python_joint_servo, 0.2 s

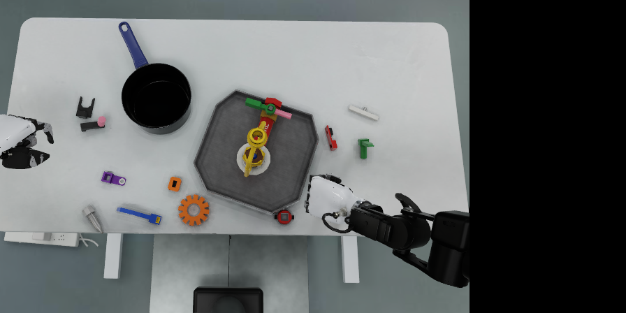R joints 116 -54 -56 119 -119 -2 1, 307 -216 70, -6 -25 -97, 19 95 -26, 48, tips -53 103 197, -54 185 185, -64 128 153, -84 130 144, -104 131 134. L joints -91 75 28 -76 71 -14 -30, 402 387 149, -11 -64 -76, 98 -17 0, 22, tips 38 128 191, 44 180 195, 56 131 159, 76 135 150, 96 137 141. Camera 181 -6 993, 24 0 -97, 2 -100 0
right.servo_j([2.029, -0.938, -0.984, 2.083, -2.078, -0.040, 0.011])
right.gripper.move(0.048)
right.move_thumb(-0.053, 0.103, 0.197)
right.move_index(-0.054, 0.185, 0.185)
right.move_middle(-0.064, 0.128, 0.153)
right.move_ring(-0.084, 0.130, 0.144)
right.move_little(-0.104, 0.131, 0.134)
left.servo_j([-1.589, 1.315, 0.492, -1.323, 1.245, -0.239, -0.518])
left.gripper.move(0.022)
left.move_thumb(0.038, 0.128, 0.191)
left.move_index(0.044, 0.180, 0.195)
left.move_middle(0.056, 0.131, 0.159)
left.move_ring(0.076, 0.135, 0.150)
left.move_little(0.096, 0.137, 0.141)

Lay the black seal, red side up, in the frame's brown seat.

right.servo_j([1.905, -0.816, -0.947, 1.956, -2.181, -0.222, 0.105])
right.gripper.move(0.053)
left.gripper.move(0.025)
left.move_thumb(0.038, 0.129, 0.191)
left.move_index(0.045, 0.179, 0.195)
